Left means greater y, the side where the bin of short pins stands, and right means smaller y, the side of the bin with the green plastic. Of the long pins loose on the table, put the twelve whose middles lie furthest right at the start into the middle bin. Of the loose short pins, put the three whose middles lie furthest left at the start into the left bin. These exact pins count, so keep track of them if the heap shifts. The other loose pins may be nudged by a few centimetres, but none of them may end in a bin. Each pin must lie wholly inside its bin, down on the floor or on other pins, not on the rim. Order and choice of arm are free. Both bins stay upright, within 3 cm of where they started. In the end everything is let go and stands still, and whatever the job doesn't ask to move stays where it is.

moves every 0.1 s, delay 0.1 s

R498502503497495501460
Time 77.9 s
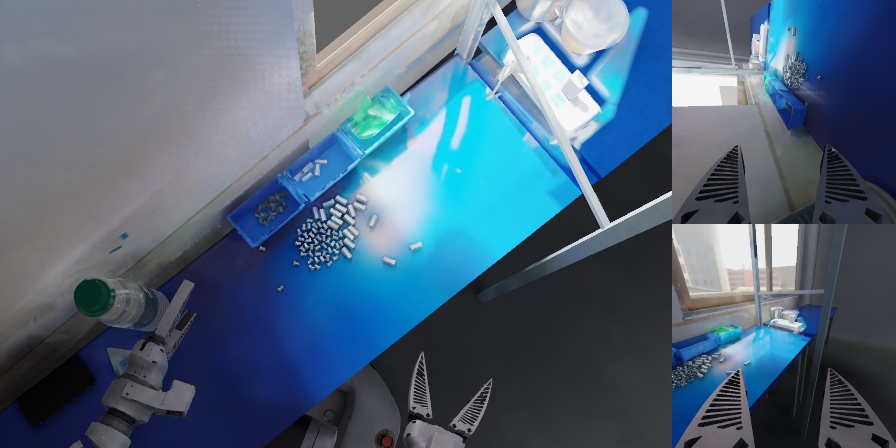C578 R561808251536531588593497463119e479762106 L434811283536538585487592464119e339739225

R496503505493489503460
R492502510492485504460
R490502514491483504460
R489504518491482504470
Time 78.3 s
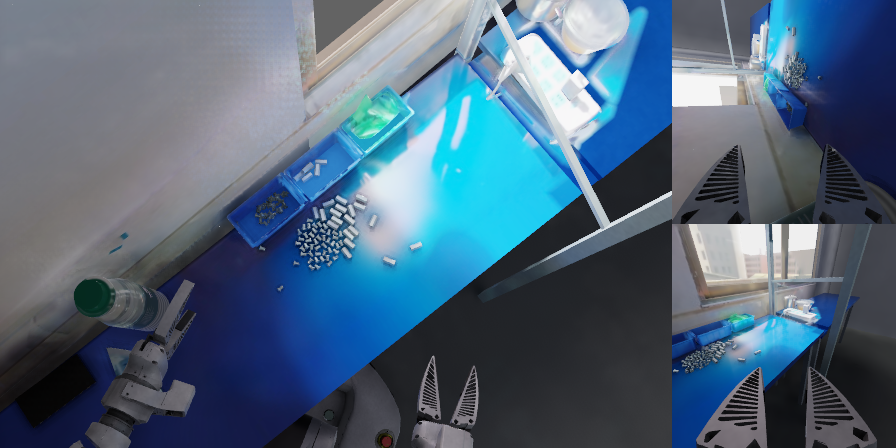C578 R559812254517545588598499482042e494775110 L434811283536538585487592464119e339739225

R487503522492482503494e583553535
R483507529490479503500e600544548
R480512534488476503500
R482512540490479501500
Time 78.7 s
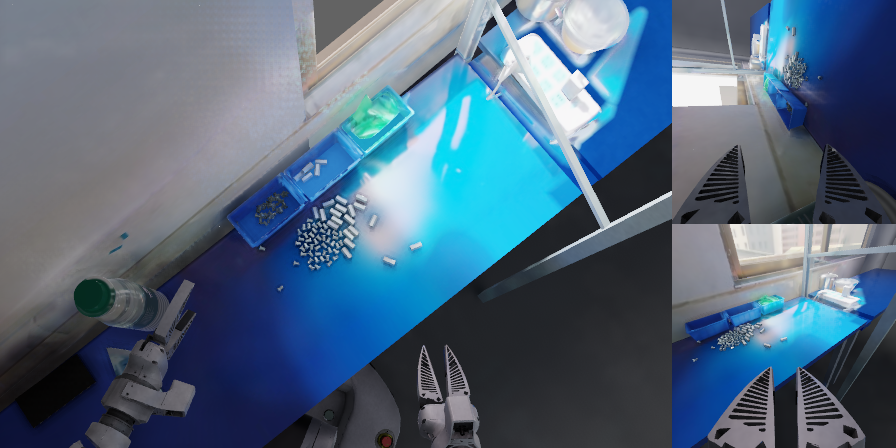C578 R550817262491557582600505507034e522792123 L434811283536538585487592464119e339739225

R480513542492482500500
R479513542493485499500e561495559
R481513542493487498500e551491559
R485513541494490496500
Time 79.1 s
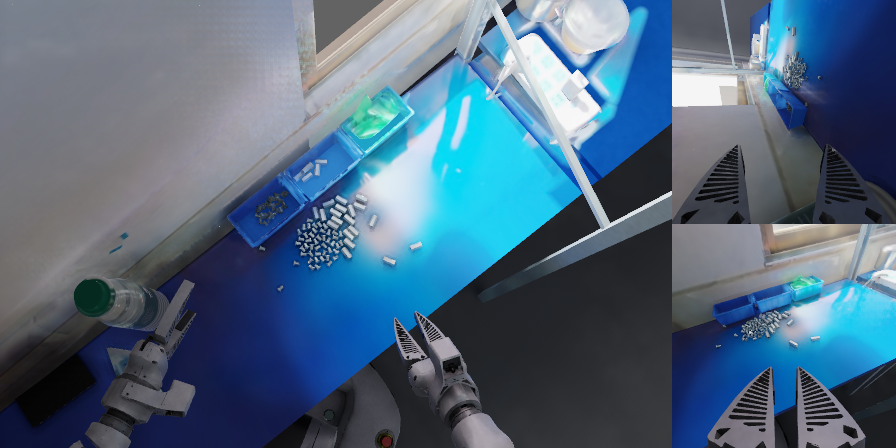C578 R537827278469566568594511531034e551795148 L434811283536538585487592464119e339739225

R484510543495492495500
R484508540495494493500e537477560
R490505539495495491500
R496499538496497491500
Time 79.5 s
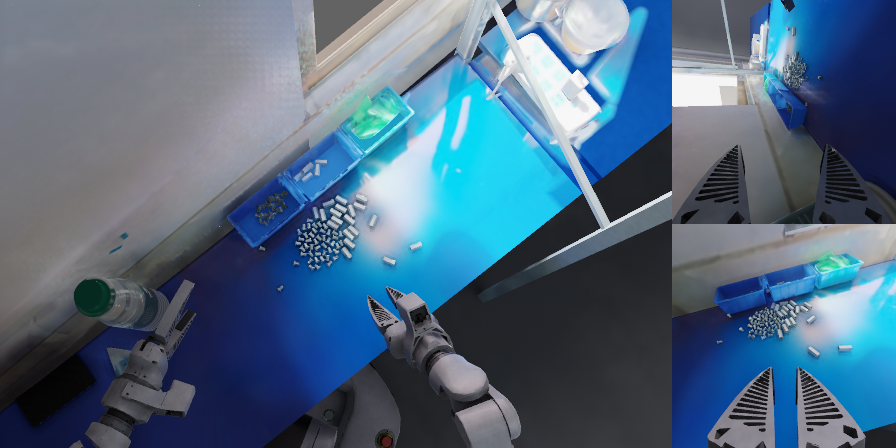C578 R524837290465576555590511542034e564789172 L434811283536538585487592464119e339739225

R494496534496497491500
R495496531495497490500e515465560
R494494530494497489500
R498487532496498490500
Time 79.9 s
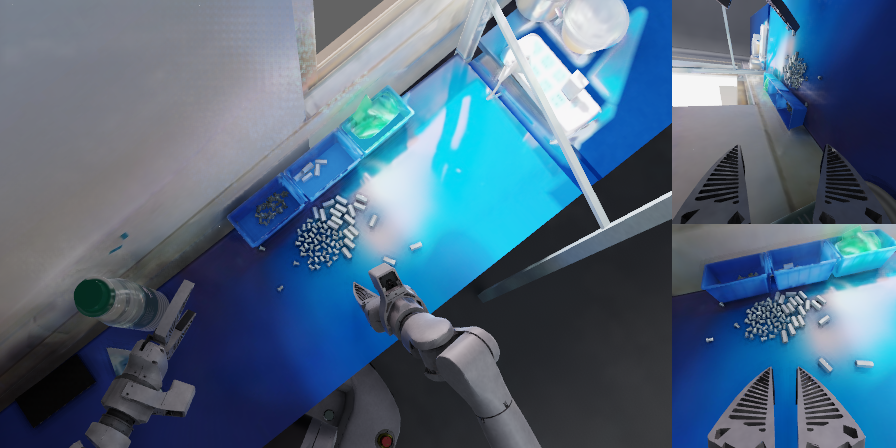C578 R518842299473587542588505547034e570778197 L434811283536538585487592464119e339739225

R494488525496497491500
R497489516499499495500
R500489511
R500496503e502494503
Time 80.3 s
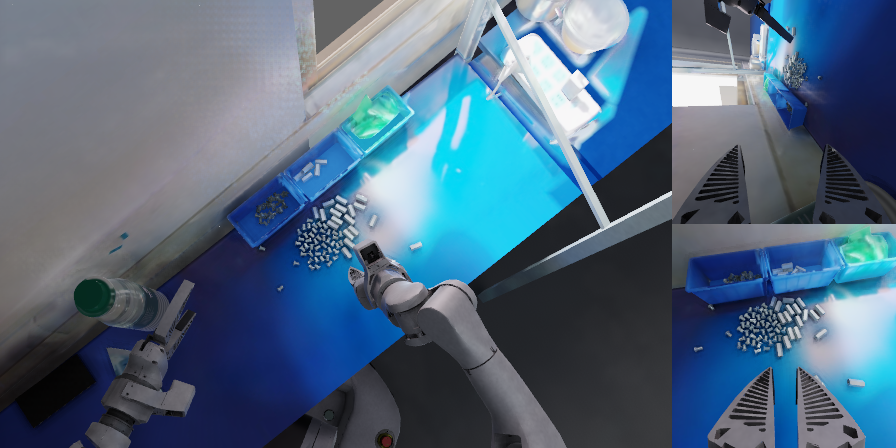C578 R517840305479590538587500549034e570770211 L434811283536538585487592464119e339739225

R499497502e502495502
R499497502
R499498501
hold
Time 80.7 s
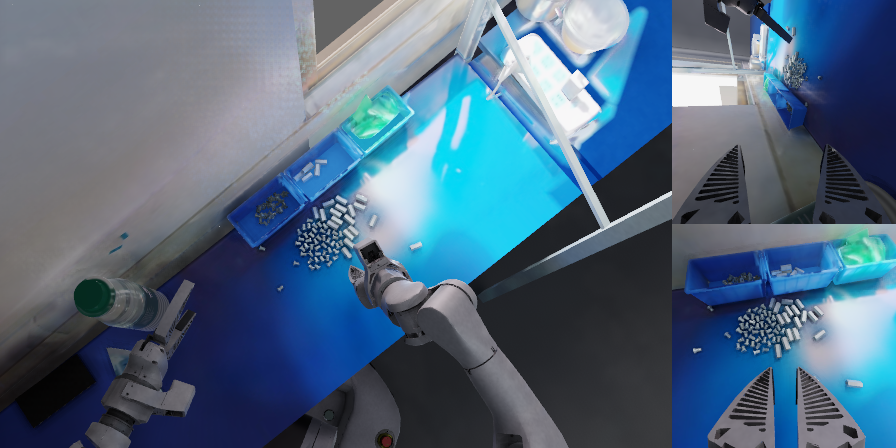C578 R517840305479590538587499549034e570769211 L434811283536538585487592464119e339739225

hold
hold
hold
hold
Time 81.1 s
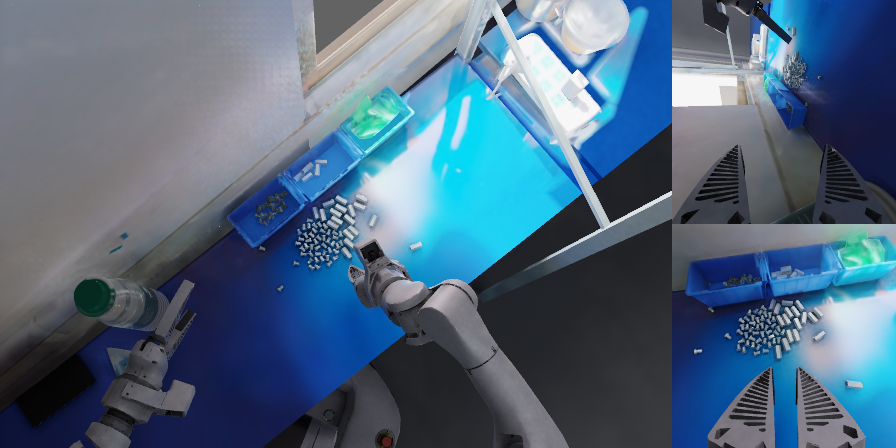C578 R517839305479590538587499549034e571769211 L434811283536538585487592464119e339739225

hold
R511496501498492498490
R522492502496485496490
R539488506495477493495e523437514
R545489507493470491500e522424515
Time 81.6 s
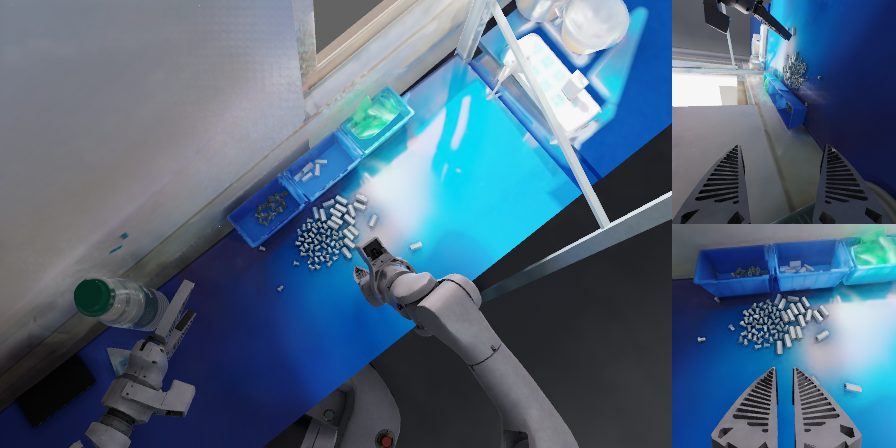C578 R519840304476592532581501559023e573762213 L434811283536538585487592464119e339739225

R547491510494469491500e516430514
R550494510494468490500e509441514
R543499506496475491500e504460511
R532502505497483493500e501478507
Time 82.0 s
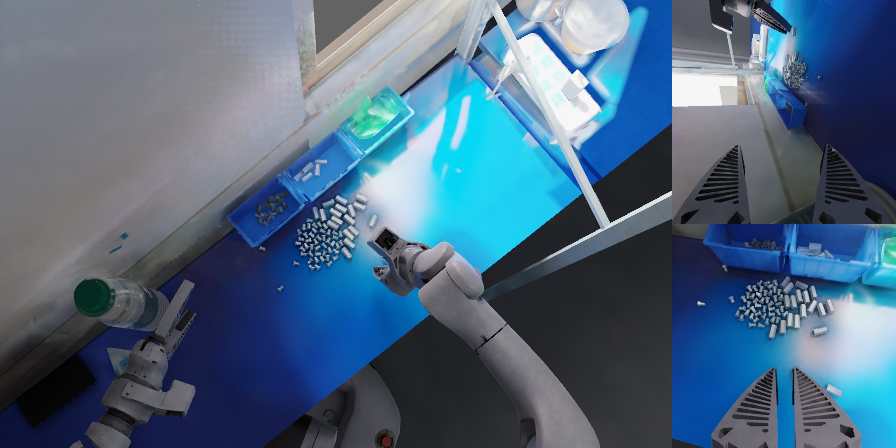C578 R531844304476596515556501583023e577746217 L434811283536538585487592464119e339739225

R512496509500494498500
R501499505
R502500503
R502500502
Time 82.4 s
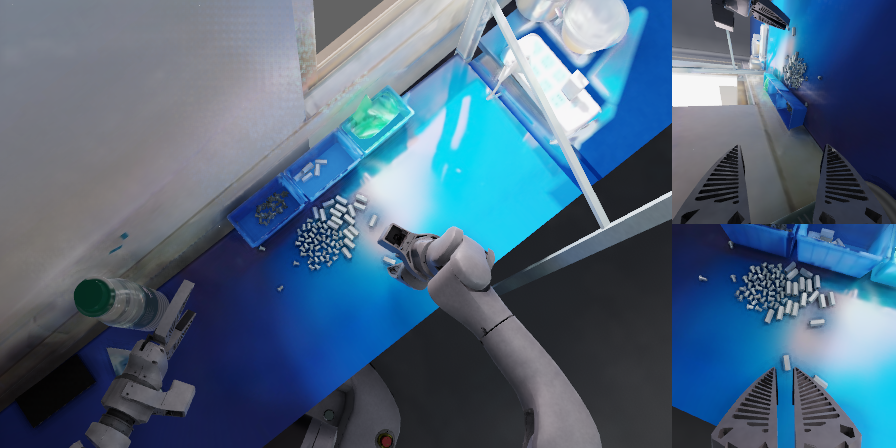C578 R533843306477596513552501586023e577742218 L434811283536538585487592464119e339739225

R502500502
R502500502
R502500501
hold
hold
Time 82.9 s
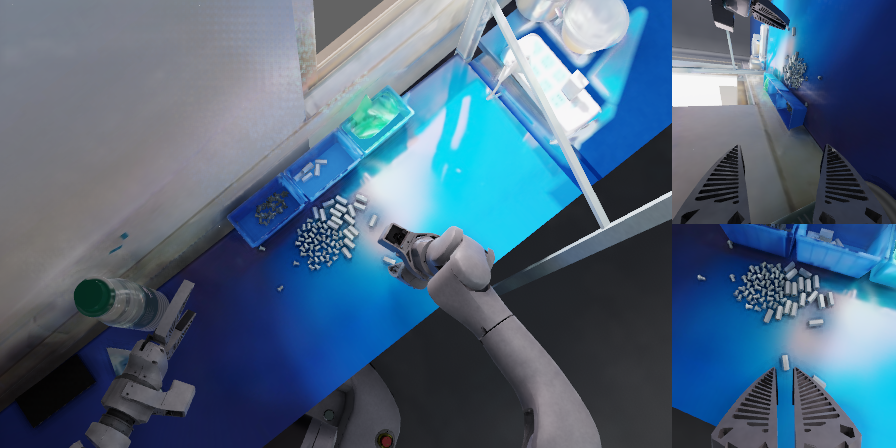C578 R533843307477596514552500586023e577743219 L434811283536538585487592464119e339739225

hold
R494508505
R487516509501499500500
R488518504
R493515500
R497511500
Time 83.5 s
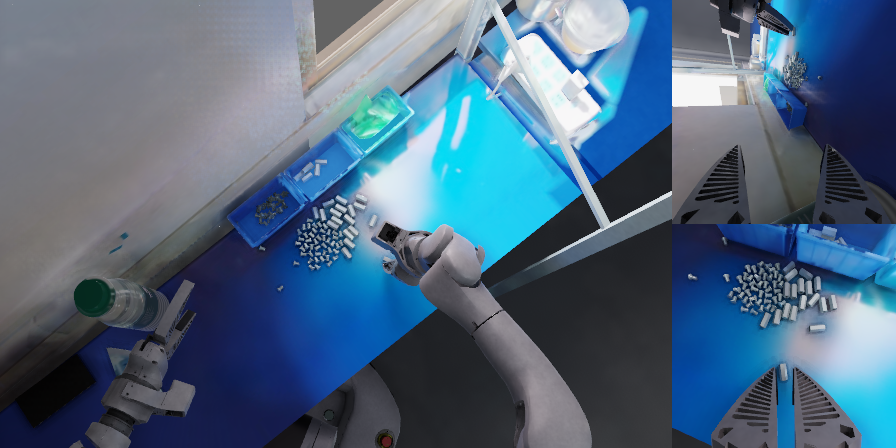C578 R531848309477596515551499586023e575745221 L434811283536538585487592464119e339739225

R497509499
R498505499
R498503499
R499502499
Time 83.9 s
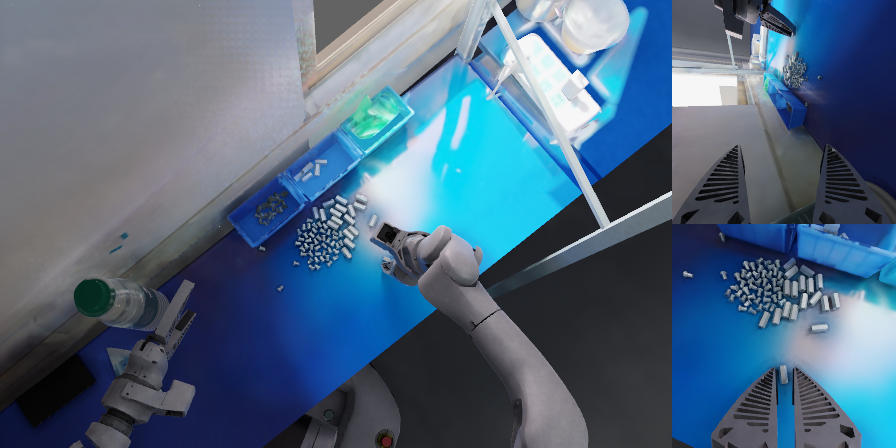C578 R530849309477596515551499586023e575746221 L434811283536538585487592464119e339739225

R499502499
R499502499
R499502499
R499502499
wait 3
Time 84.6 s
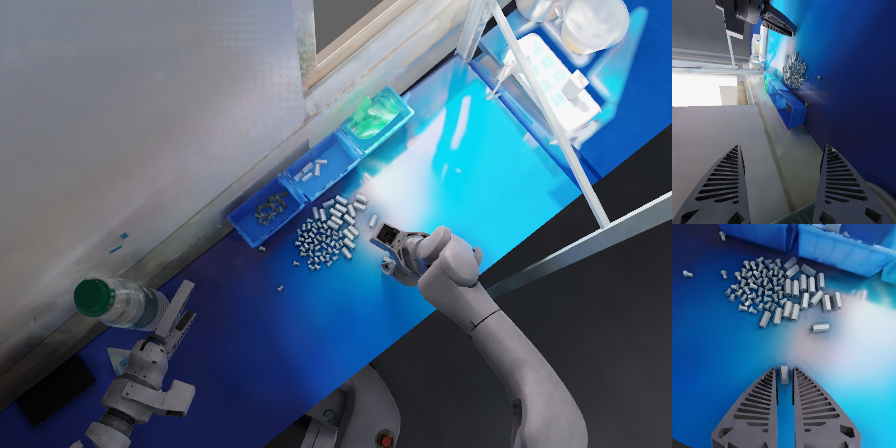C578 R530850309477596514551499586023e575746221 L434811283536538585487592464119e339739225

hold
R500500500500500500482
R500500500500500500482
R500500500500500500495
hold
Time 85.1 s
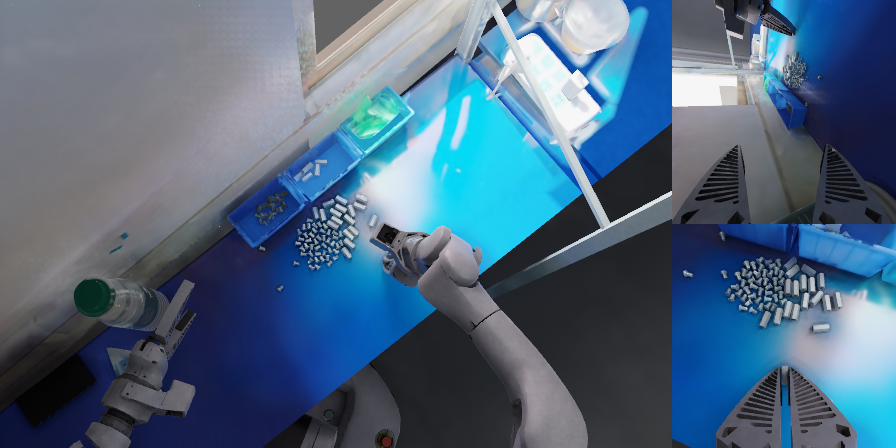C578 R530850309477596514551499586010e575746221 L434811283536538585487592464119e339739225

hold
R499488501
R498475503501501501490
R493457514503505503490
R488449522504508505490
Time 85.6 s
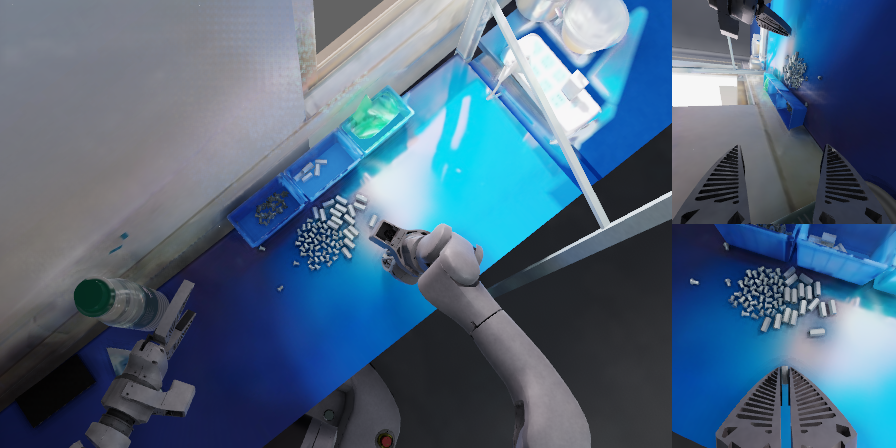C578 R528841312475595517553499585010e574744222 L434811283536538585487592464119e339739225

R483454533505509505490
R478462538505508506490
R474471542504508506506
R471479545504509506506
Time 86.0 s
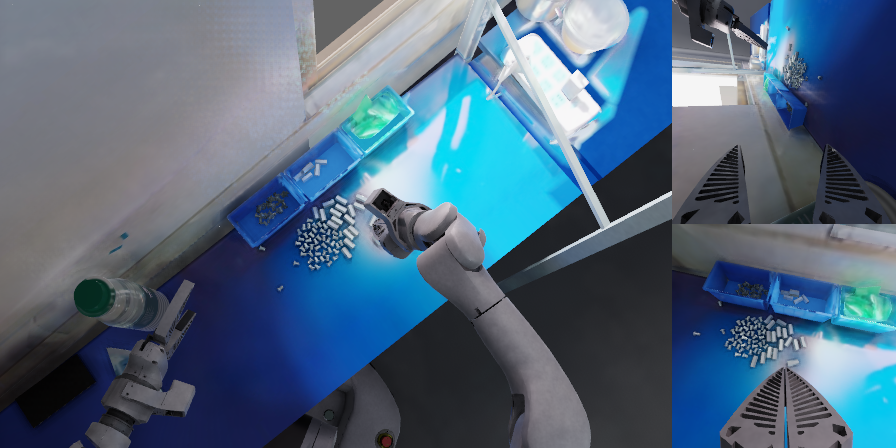C578 R521824329471591528563496578000e570741227 L434811283536538585487592464119e339739225

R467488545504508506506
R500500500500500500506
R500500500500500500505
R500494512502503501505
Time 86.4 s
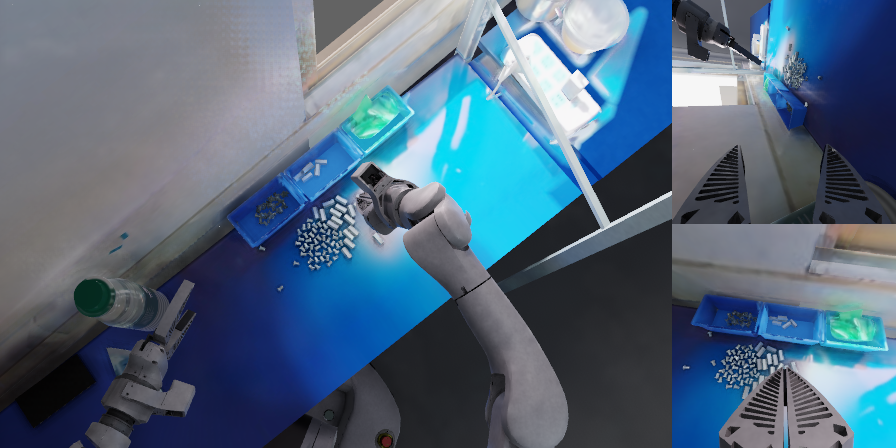C578 R516821337469589532567496574001e565742232 L434811283536538585487592464119e339739225

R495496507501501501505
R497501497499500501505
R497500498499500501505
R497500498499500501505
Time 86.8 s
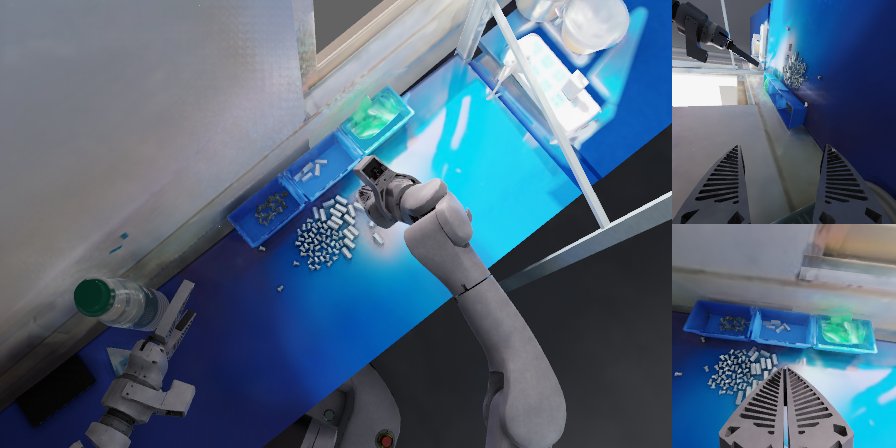C578 R516820340470589535568495573001e564742233 L434811283536538585487592464119e339739225

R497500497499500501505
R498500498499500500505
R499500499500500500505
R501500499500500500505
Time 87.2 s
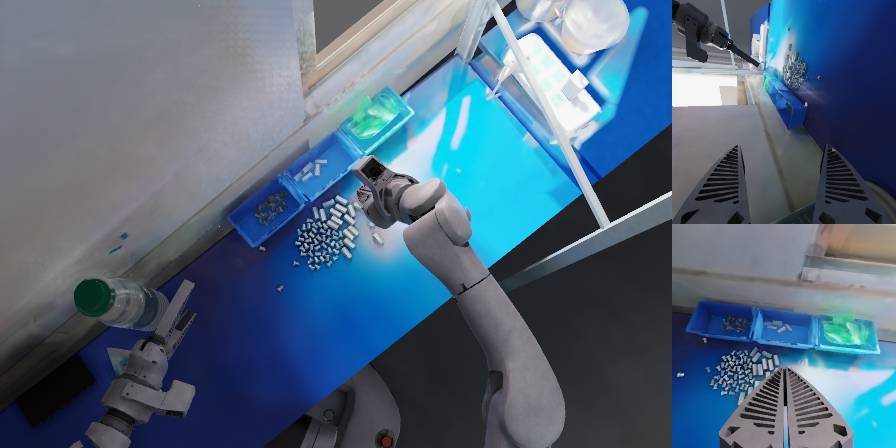C578 R515820339469589534568496573001e564742233 L434811283536538585487592464119e339739225

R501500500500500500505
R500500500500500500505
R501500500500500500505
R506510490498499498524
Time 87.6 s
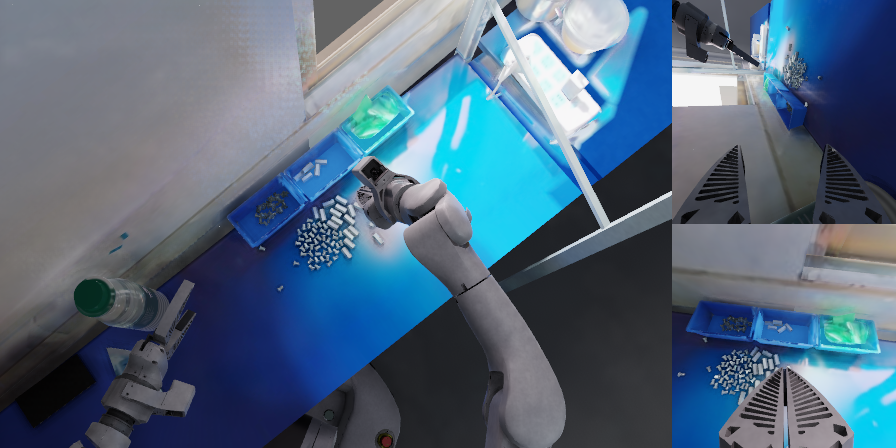C578 R515820339469589534568496573001e564742233 L434811283536538585487592464119e339739225

R512521479496499497524
R521533468492499494512
R527542460489499491500
R523535466491499493500
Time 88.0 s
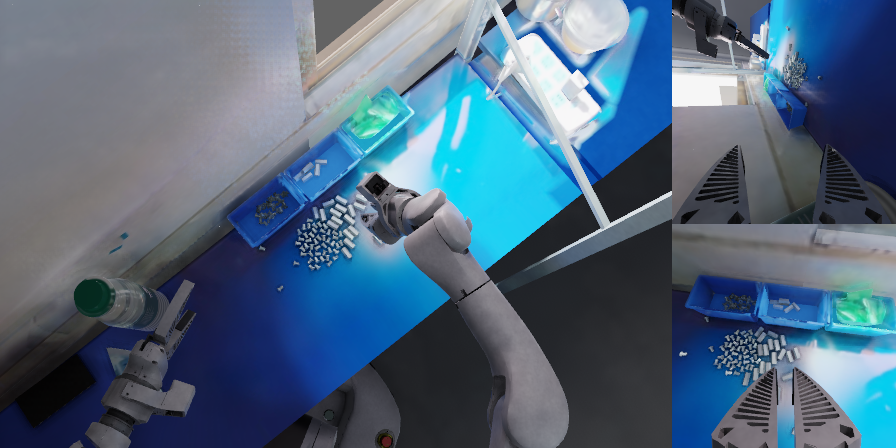C578 R522833326475594523567499575023e566743231 L434811283536538585487592464119e339739225

R518527474494499495500
R513521483496499497500
R508517488
R505509496
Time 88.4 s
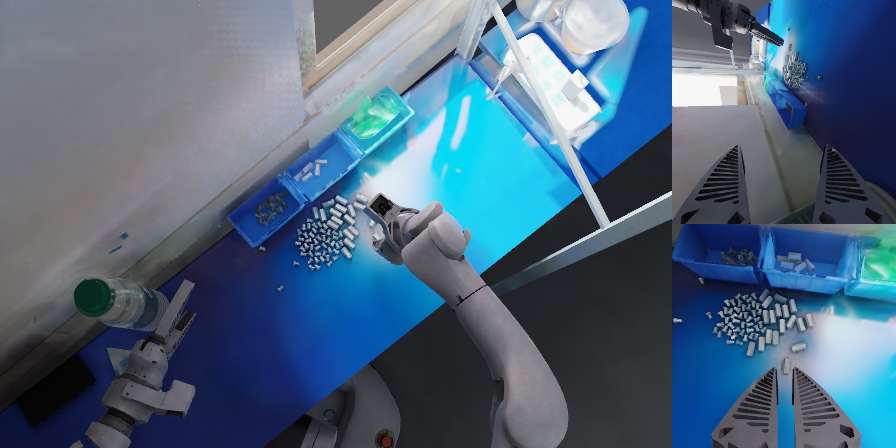C578 R527841318479596517566501575023e567745229 L434811283536538585487592464119e339739225

R503504500
R502502502
R501502501
R501502501
R501501501
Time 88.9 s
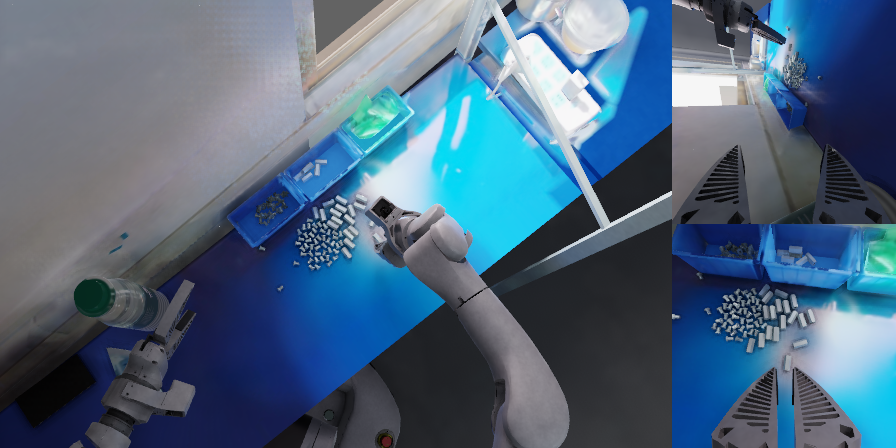C578 R527843317479596516566502575023e568745229 L434811283536538585487592464119e339739225

hold
hold
hold
R496508507501500499500
R491516514502500498500
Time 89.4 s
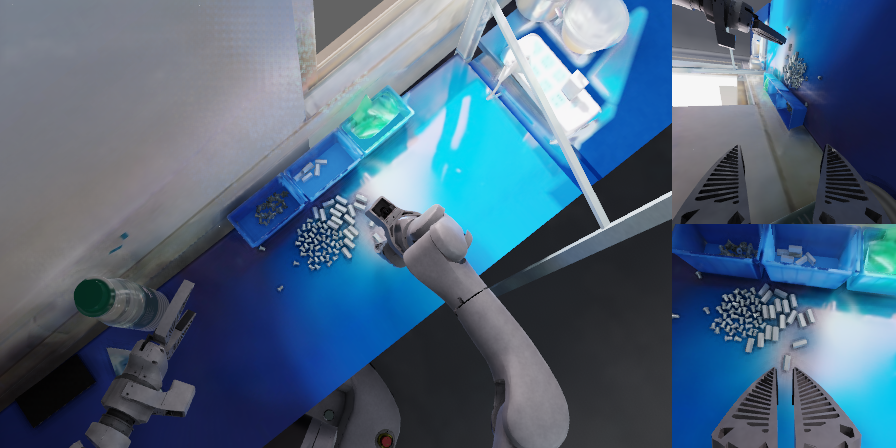C578 R527844318480596517566501575023e567746229 L434811283536538585487592464119e339739225

R490516509
R493512503
R498508502
R499506501
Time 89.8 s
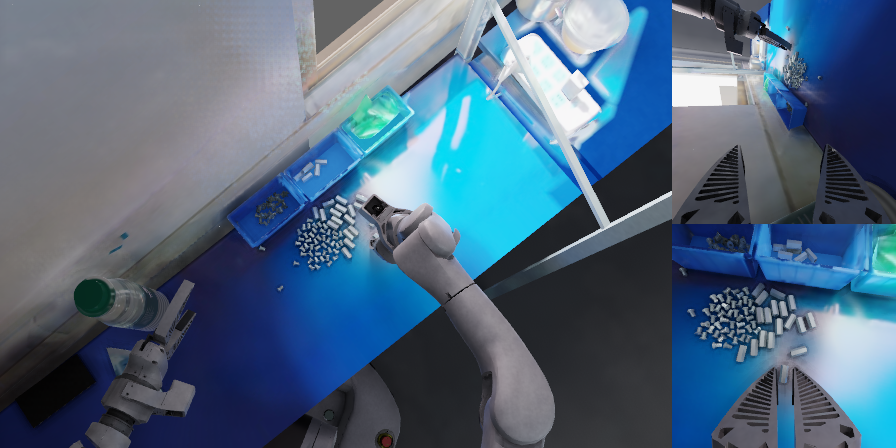C578 R525849321481596518566499575023e564749231 L434811283536538585487592464119e339739225

R499503500
hold
hold
hold
R500500500500500500483
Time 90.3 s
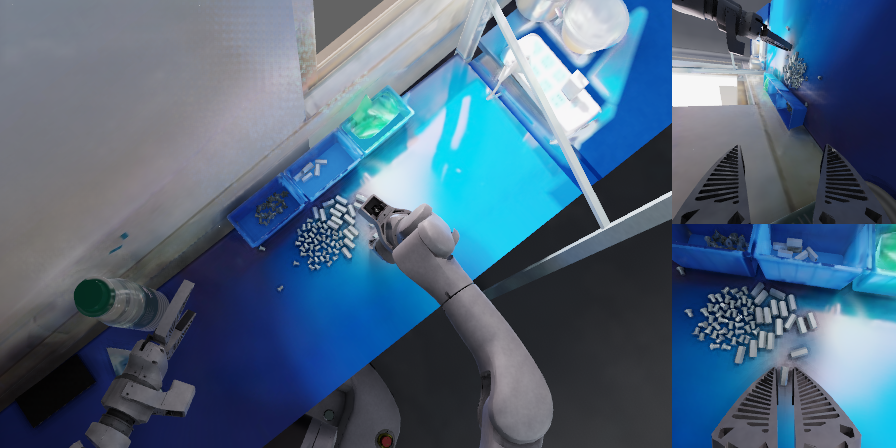C578 R525850321481596519566499576023e564750231 L434811283536538585487592464119e339739225

R500500500500500500483
R500500500500500500495
hold
hold
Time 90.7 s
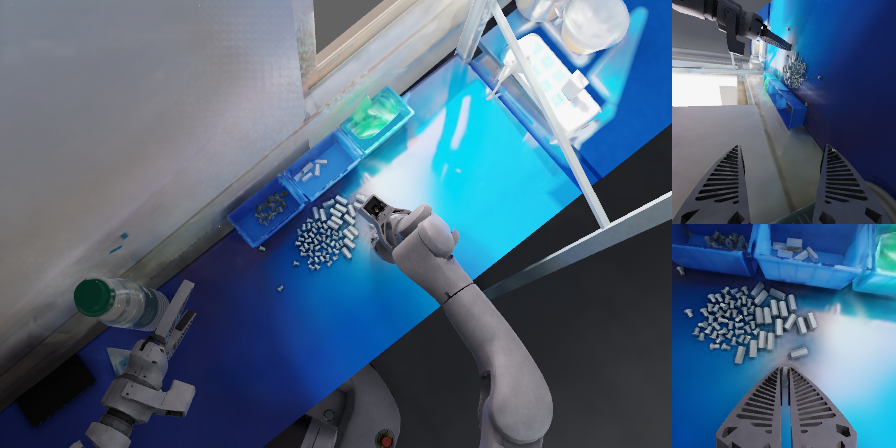C578 R525850321481596519566499576010e564749231 L434811283536538585487592464119e339739225

R500488501500500501490
R499476503501501502490
R494459513504503504490
R489448521506505505490
R484453531507505506490
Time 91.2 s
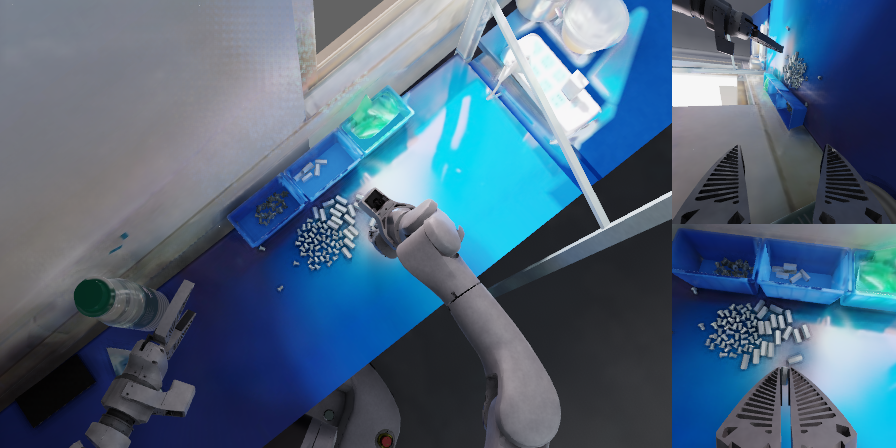C578 R522836327477594524568498573010e564746232 L434811283536538585487592464119e339739225

R479461538506505506490
R474471544506506507490
R469476548507505507490
R467493547507504507490
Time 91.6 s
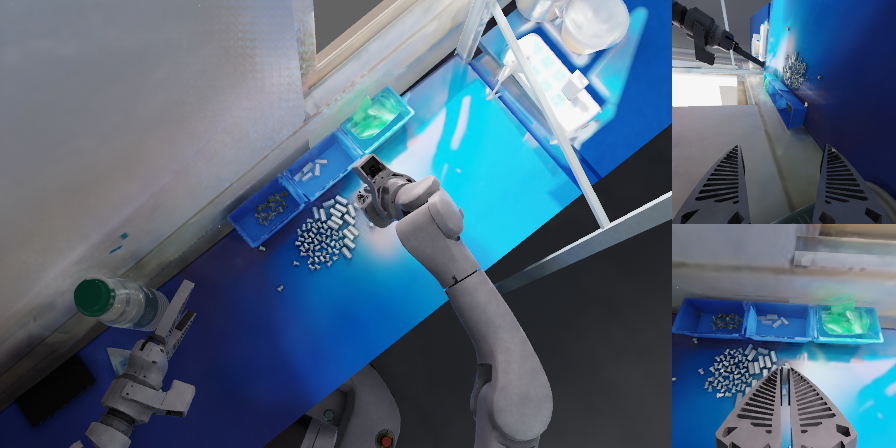C578 R516824342472590534573497568010e558745236 L434811283536538585487592464119e339739225

R465504547506504508490
R470524539506505508490
R473538533506505507490
R481545518503503504490
